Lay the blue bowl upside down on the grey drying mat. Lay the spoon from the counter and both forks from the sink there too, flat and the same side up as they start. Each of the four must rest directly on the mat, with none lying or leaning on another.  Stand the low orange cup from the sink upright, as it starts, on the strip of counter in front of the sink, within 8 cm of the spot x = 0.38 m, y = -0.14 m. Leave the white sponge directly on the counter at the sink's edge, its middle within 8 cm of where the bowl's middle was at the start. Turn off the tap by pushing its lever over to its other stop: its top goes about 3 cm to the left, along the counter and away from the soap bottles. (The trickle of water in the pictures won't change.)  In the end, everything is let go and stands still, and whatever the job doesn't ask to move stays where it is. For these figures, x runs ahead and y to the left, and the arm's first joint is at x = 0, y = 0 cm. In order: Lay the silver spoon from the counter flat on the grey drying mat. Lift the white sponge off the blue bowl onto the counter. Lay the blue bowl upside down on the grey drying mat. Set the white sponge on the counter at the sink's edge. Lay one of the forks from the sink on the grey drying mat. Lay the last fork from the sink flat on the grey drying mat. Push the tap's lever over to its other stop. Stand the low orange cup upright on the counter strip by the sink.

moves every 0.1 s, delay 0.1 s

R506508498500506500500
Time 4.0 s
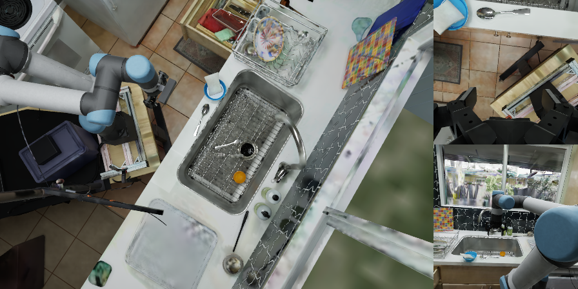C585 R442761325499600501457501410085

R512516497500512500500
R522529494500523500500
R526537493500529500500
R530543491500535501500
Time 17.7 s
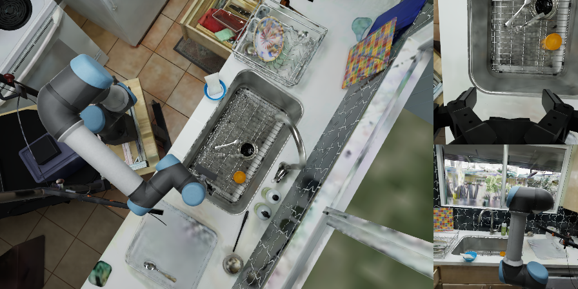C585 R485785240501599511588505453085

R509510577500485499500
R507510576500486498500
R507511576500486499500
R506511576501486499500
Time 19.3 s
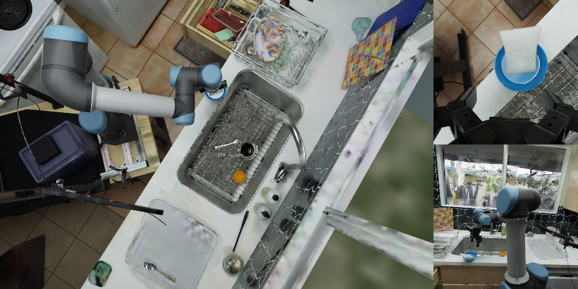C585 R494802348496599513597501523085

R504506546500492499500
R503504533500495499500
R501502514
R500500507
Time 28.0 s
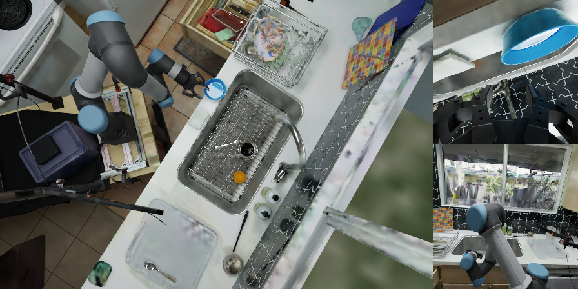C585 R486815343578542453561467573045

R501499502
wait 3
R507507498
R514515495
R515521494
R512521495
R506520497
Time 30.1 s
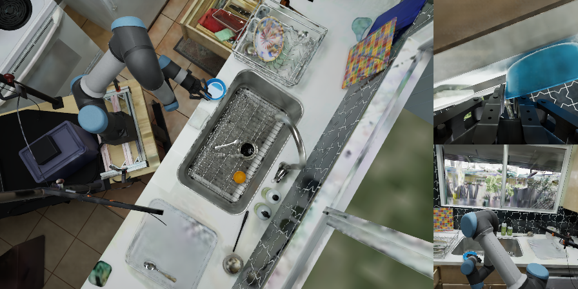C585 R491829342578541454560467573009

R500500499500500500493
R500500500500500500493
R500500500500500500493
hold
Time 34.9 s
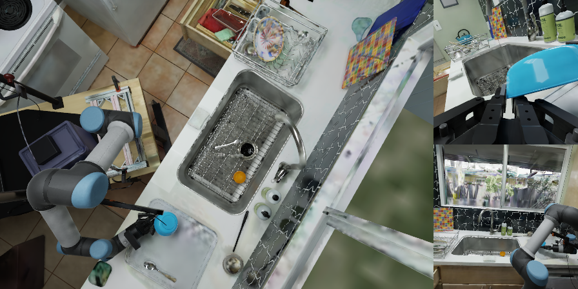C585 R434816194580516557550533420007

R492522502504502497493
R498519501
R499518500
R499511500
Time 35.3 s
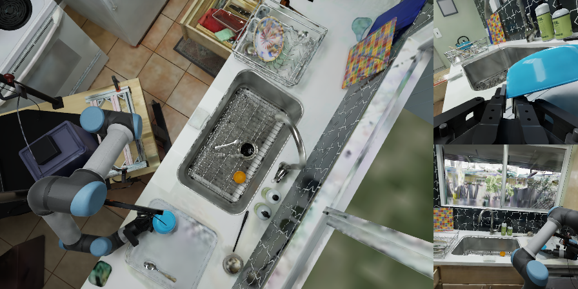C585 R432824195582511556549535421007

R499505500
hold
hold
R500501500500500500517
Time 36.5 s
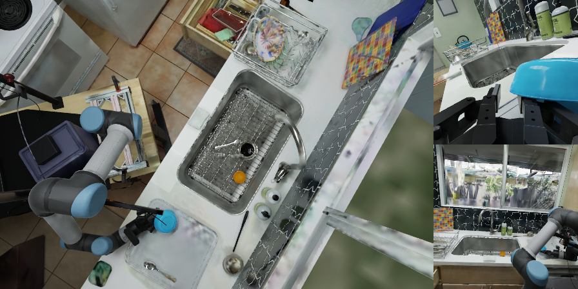C585 R432826195582511556549536421024

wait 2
R498502499495499502500
R496504498491498503500
R494507496484496506500
R493507495481495507500
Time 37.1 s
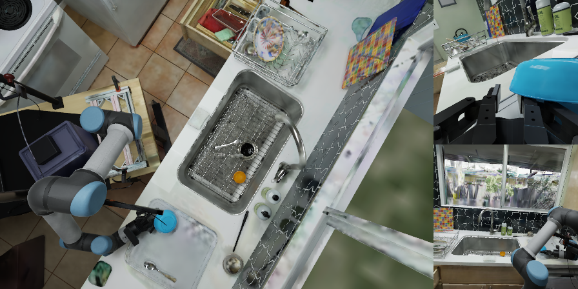C585 R431827194581517556550531419024

R491506494478495508500
R489505494479495507500
R488504493479495507500
R488504493479495507500
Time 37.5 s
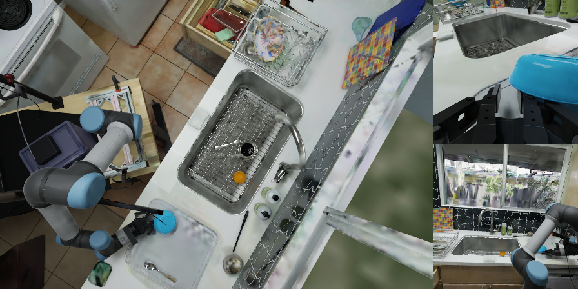C585 R427830191575538554553513416024

R485502491484496505500
R482502489489498504500
R479500486495499502500
R479499486
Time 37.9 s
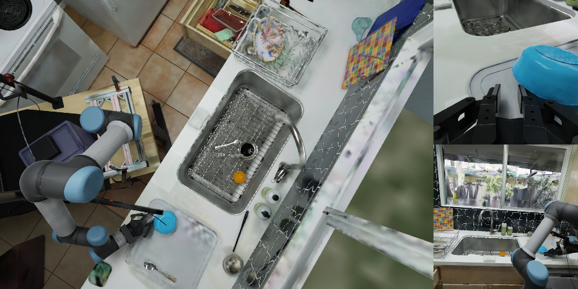C585 R422831188570552548556501417024

R481498488
R484499490
R491500494
R496500497
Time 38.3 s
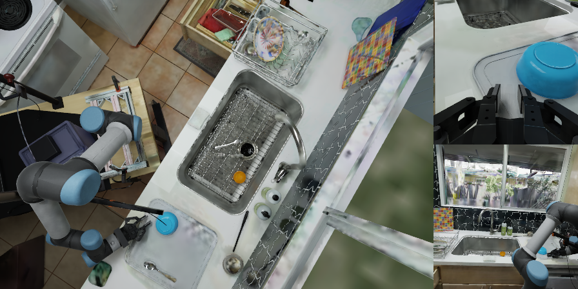C585 R416831184570553548556500417024

hold
hold
R500487499
R500475499
R515459498498499502500
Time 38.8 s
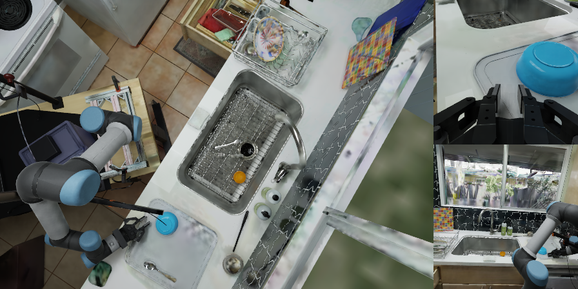C585 R415829183570553548556500417024

R529452497496498503500
R550452496494497506500
R558456496493496507500
R566460497492496508500
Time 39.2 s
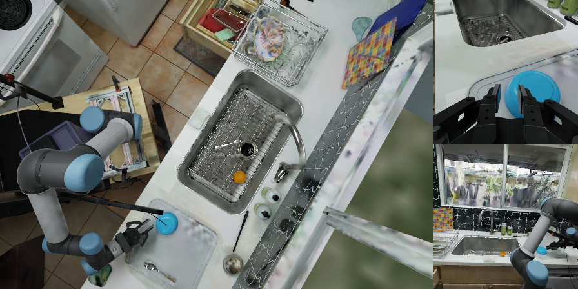C585 R426813182566559547559499419024

R565459498491495507500
R566459500491495508500
R565459502491495508500
R565460507491496509500
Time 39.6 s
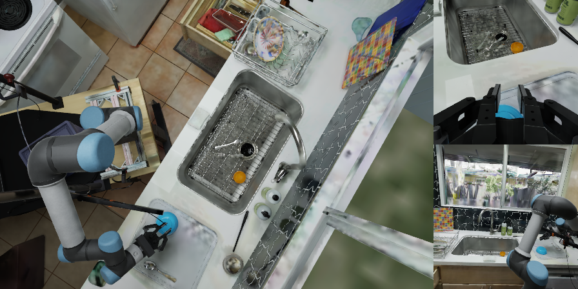C585 R450799182557569544564497423024

R564460510490495508500
R563460517490495509500
R562460522489494509500
R556466536489494510540
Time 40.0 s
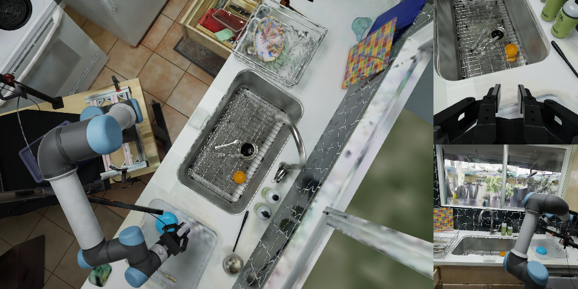C585 R470787186548579539568495427024

R551470545488494510540
R537483559489494510540
R528493567490495510540
R514506573491495509533
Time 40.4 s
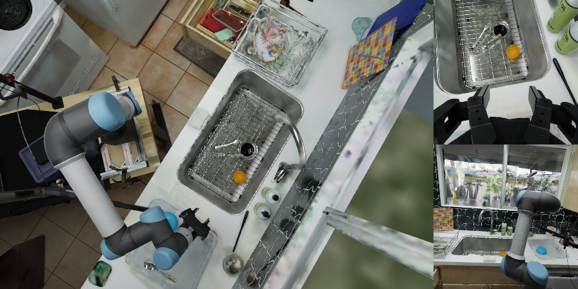C585 R489777204533590529574495433058

R508512574492496507521
R500519574493496506508
R497521574493496506500
R493524572494496506500
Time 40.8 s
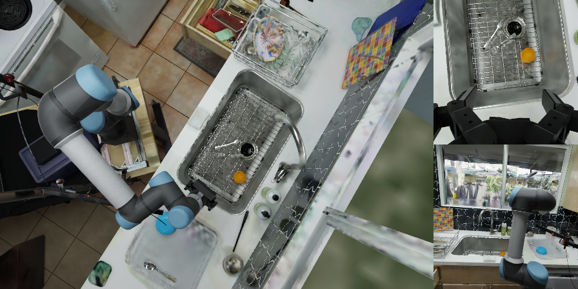C585 R491783230523595522578495438085

R491526571494497505500
R490527570495497505500
R489528571494497505500
R488528571494497505500
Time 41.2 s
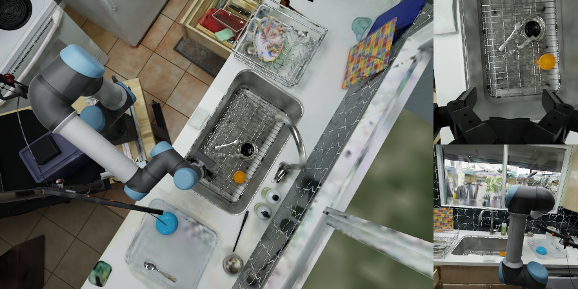C585 R487792255515598515581496441085

R487528571494497505500
R488528570495497505500
R488528570495497505500
R488529570495497505500
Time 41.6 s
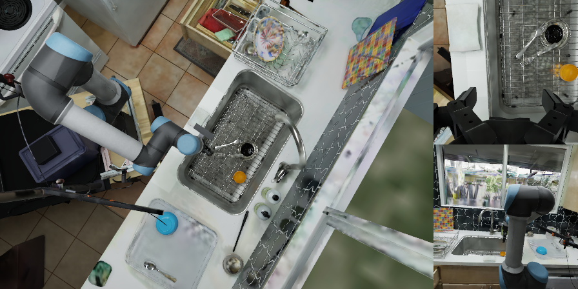C585 R482803281508599509583498445085

R487528570495497505500
R489526564495497505500
R489524558496498504500
R492518542497498503500
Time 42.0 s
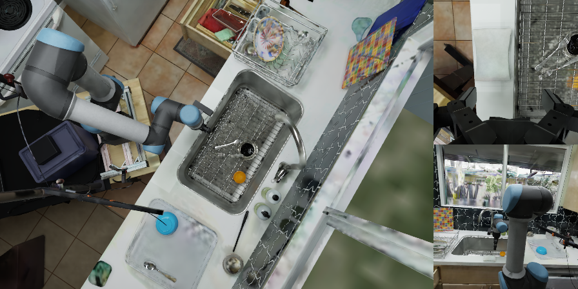C585 R478812304502600502585499448085

R493513530
R497506513
R497503506
R498501501
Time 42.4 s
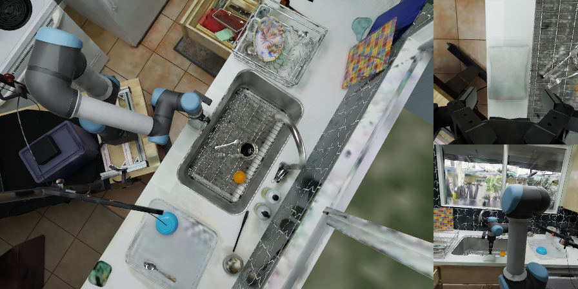C585 R476816314501600500586500449085

R499501502
R499501501
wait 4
R501513502
R502526503
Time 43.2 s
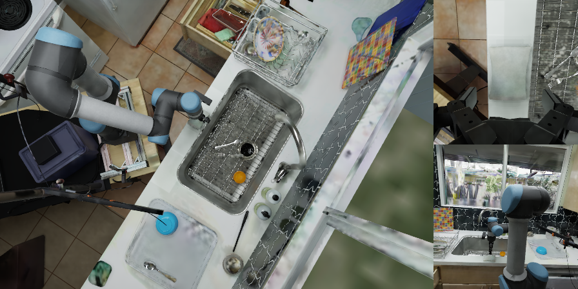C585 R476817314500600500586500449085

R502538504499501501500
R501539504
R500532503
R499524502
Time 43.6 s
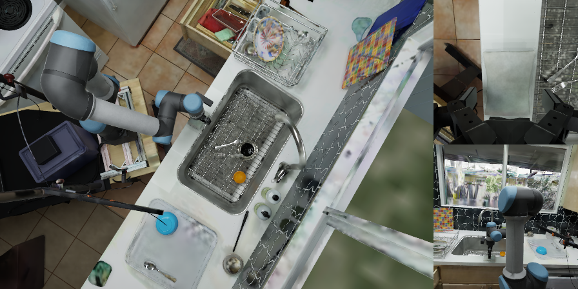C585 R477829315500600500586500448085

R499517501
R499517501
R499511501
R499505501
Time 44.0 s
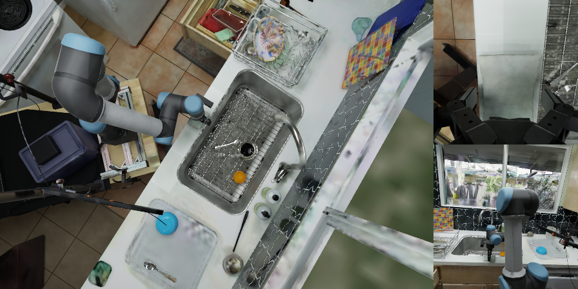C585 R477835315500600500586500448085

hold
hold
R500501500500500500467
R500501500500500500467
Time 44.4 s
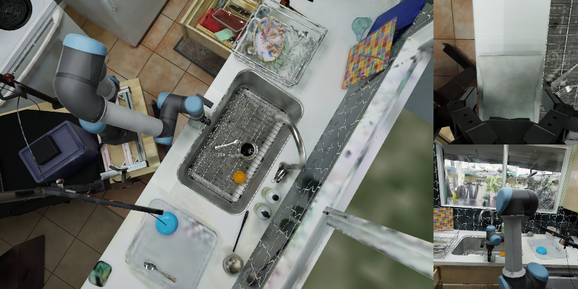C585 R477836315500600500586500448084

R500501500500500500469
R499501500500500500483
R499501500500500500486
R499501500500500500486
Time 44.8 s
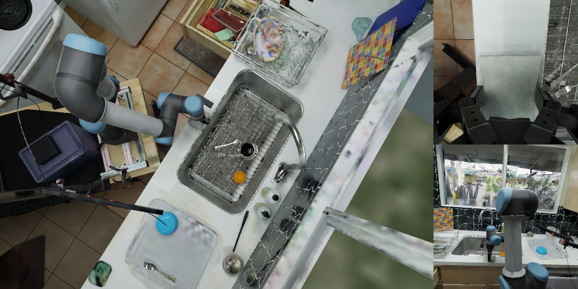C585 R477836315500600499586499448066

R499501500500500501486
hold
hold
hold
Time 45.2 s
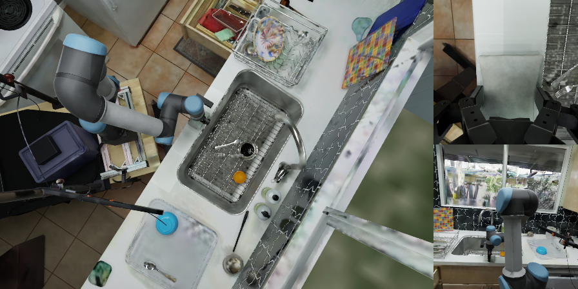C585 R477836315500600499586500448066

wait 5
R501490503
R503479506
R515478524
R526485540
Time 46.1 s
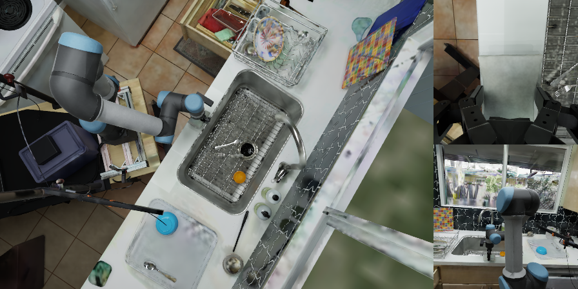C585 R478832317499600499586500448066

R536494556
R538497559501499499490
R537500557
R534500552
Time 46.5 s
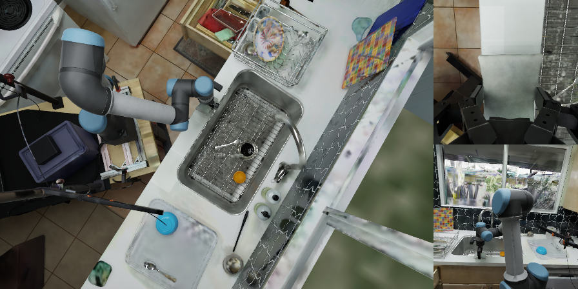C585 R489829336500600500586500449066

R525507538
R517513526
R508517511
R505516506
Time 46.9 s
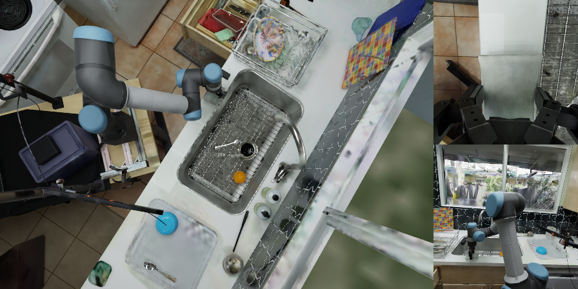C585 R497831349500600500586500449066

R502510501
R501505501
R501501500500500500519
R501501500500500500519
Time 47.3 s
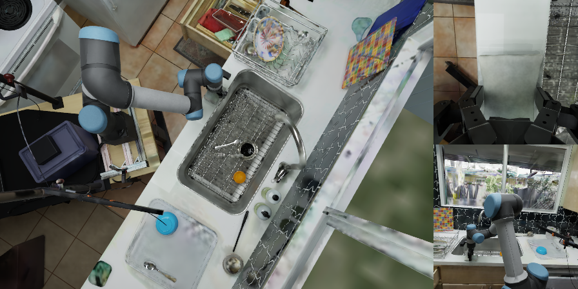C585 R498835350500600500586500449066

R501501500500500500519
R501500500500500500510
hold
hold
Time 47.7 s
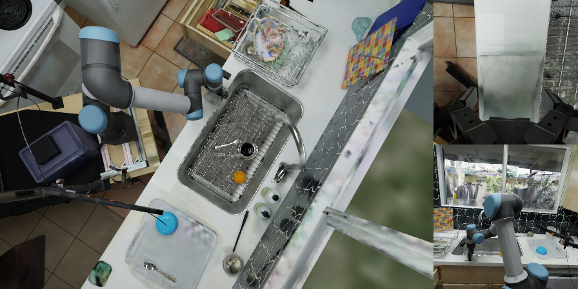C585 R498835350500600500586500449085

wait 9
R500488500
R500477500
R506465486500505500500
R512463473500509500500
R521474451500516500500
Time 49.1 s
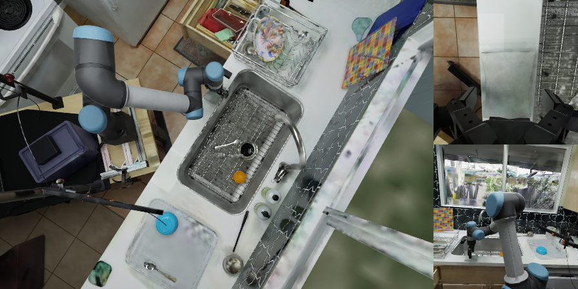C585 R499828348500600500584500446085

R525487441500519500500
R527504433500523499500
R525511435500523499500
R522526438500522500460
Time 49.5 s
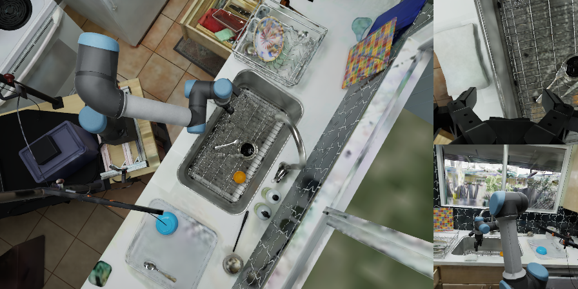C585 R508824327500600500569500428085

R520534442500521500460
R518546448500518500460
R516550452499516500461
R515555456500513500477
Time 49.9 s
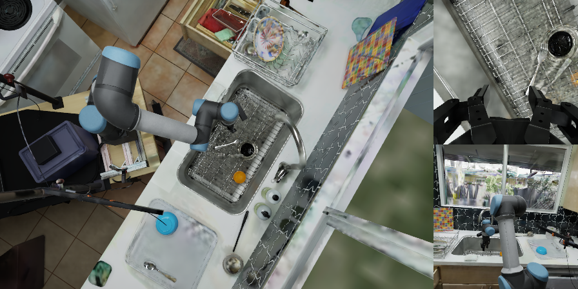C585 R515837307500600500549500413048

R514557458500511500485
R512554465500508499495
R510549470500506500500
R507534480500504500500
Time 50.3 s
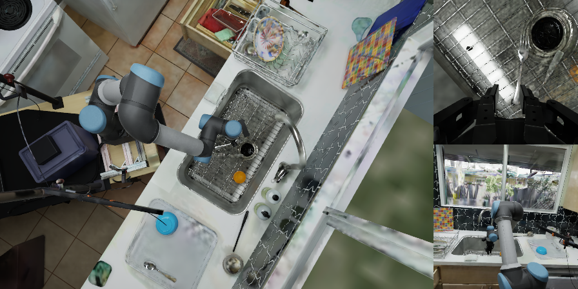C585 R520857293500600500537500407028

R505524486
R503511494
R501505496
hold
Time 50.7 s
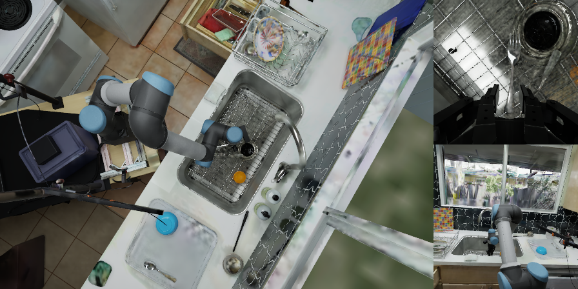C585 R522866289499600500535501406028

hold
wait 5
R500510500500501500500
R501521499500502500500
R501536498500503500500
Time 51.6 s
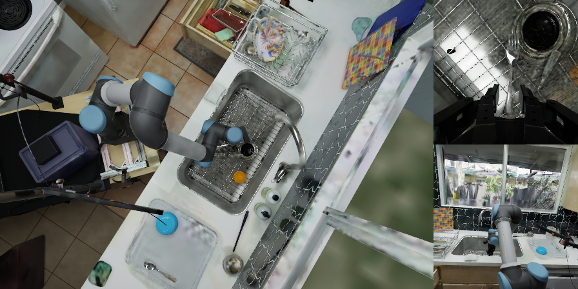C585 R522867289500600500534500406028

R502542498500503500500
R502538498
R502529499500502500500
R501520499
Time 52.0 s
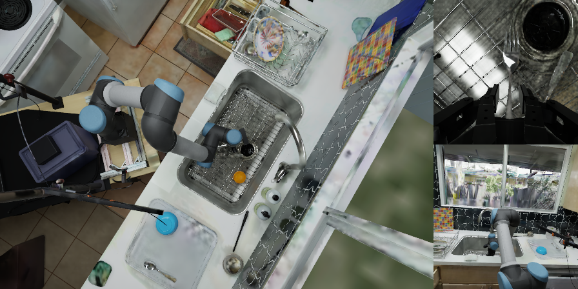C585 R522881288500600500531500405028

R501517500
R501514500
R501513500
R501508500
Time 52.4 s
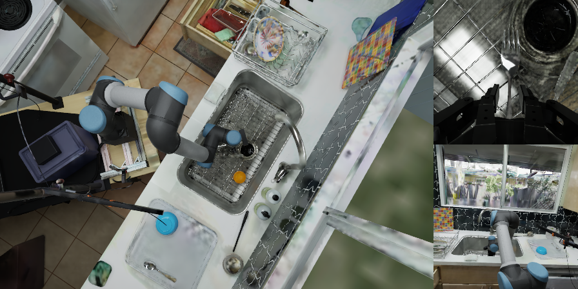C585 R522887288500600500531500405028

R501504500
hold
hold
R501501500499500500472
